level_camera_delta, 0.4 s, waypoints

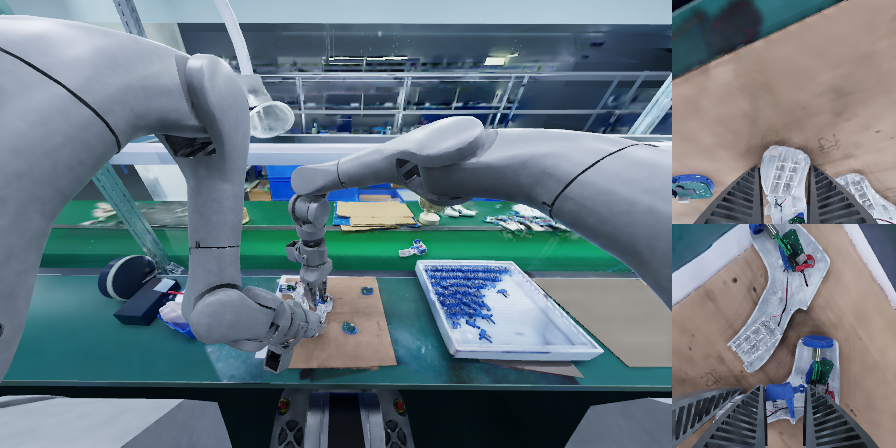R -58 560 398, 2 100 -3, 55 2 83, 35. L -61 590 333, 22 86 46, -92 2 39, 41. Base. Camera 617, 0 55 84, 100 0 0

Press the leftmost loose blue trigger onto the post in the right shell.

R502503502500499500495 L500500500500500500494 B500500500
